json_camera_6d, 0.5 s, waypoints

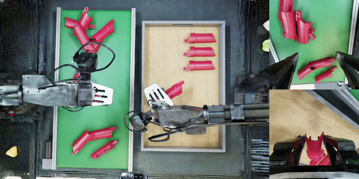R 98 35 769, 9 -15 98, -53 -85 -9, 37. L -137 19 693, 0 0 100, 100 10 0, 64. Camera 885, -3 -3 -100
{"right": {"position": [0.098, 0.035, 0.769], "rotation": [-0.845, 0.511, 0.155, -0.527, -0.846, -0.086], "gripper": 0.037}, "left": {"position": [-0.137, 0.019, 0.693], "rotation": [0.097, -0.995, 0.003, 0.995, 0.097, -0.001], "gripper": 0.064}}

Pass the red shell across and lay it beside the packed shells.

{"right": {"position": [0.182, -0.033, 0.778], "rotation": [-0.940, 0.097, 0.328, -0.098, -0.995, 0.015], "gripper": 0.000}, "left": {"position": [-0.162, 0.016, 0.707], "rotation": [0.175, -0.982, -0.075, 0.983, 0.178, -0.037], "gripper": 0.064}}
